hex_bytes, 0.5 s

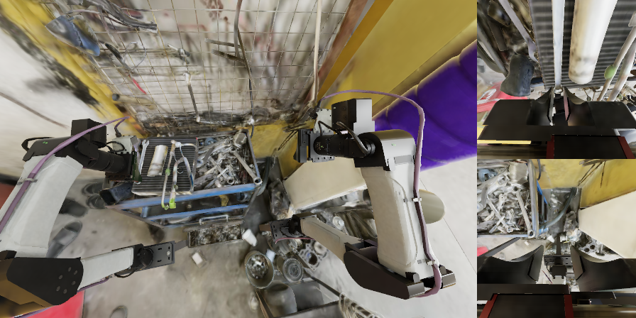R 268 447 232, -8 86 51, 99 2 13, 59. L -336 567 169, 14 97 20, 99 -14 1, 21. Camera 731, 8 90 42, 100 -8 0

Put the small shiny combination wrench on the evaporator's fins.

8008008008008008005097DB7D18D77FA7C07EAE0F
